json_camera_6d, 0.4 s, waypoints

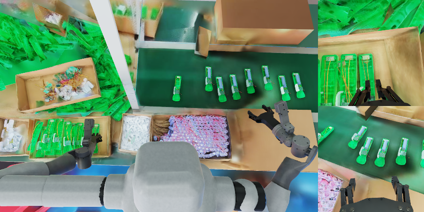R 476 20 1038, -30 -56 77, 93 -36 11, 72. L -341 154 1149, -7 -27 96, 100 0 7, 12. Camera 1210, 0 -29 -96
{"right": {"position": [0.476, 0.020, 1.038], "rotation": [-0.216, -0.751, -0.624, 0.929, -0.355, 0.105], "gripper": 0.072}, "left": {"position": [-0.341, 0.154, 1.149], "rotation": [0.017, -0.963, -0.269, 0.997, -0.003, 0.074], "gripper": 0.012}}

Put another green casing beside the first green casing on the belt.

{"right": {"position": [0.476, 0.020, 1.038], "rotation": [-0.216, -0.751, -0.624, 0.929, -0.355, 0.105], "gripper": 0.072}, "left": {"position": [-0.341, 0.162, 1.176], "rotation": [0.017, -0.962, -0.271, 0.997, -0.004, 0.074], "gripper": 0.012}}
